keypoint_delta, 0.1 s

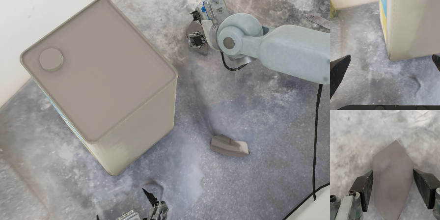R 93 1083 587, -23 85 47, 90 0 44, 53. L -89 881 102, -41 60 69, 86 0 51, 101. Camera 1102, 0 95 32, 100 0 0

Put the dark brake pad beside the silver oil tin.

R500496499537499518464499482
